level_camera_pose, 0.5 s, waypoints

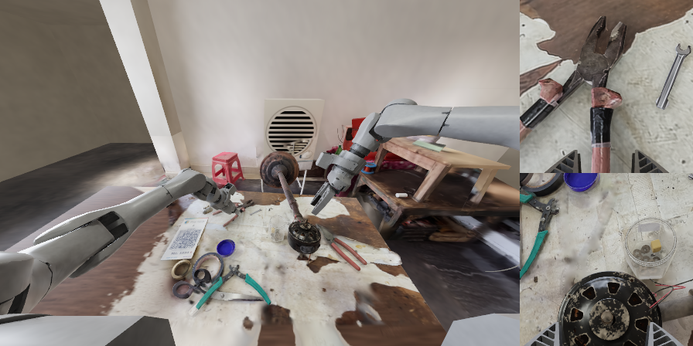R 220 402 434, -43 90 -9, 27 22 94, 61. L -137 614 613, 23 85 47, 86 4 -51, 37. Base. Camera 667, 0 50 87, 100 0 0
R555601358457590491527522594061 L466653403523585547586504449037 B500500500

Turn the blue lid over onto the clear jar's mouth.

R555601358457590491528522594062 L462647374527589538580501439104
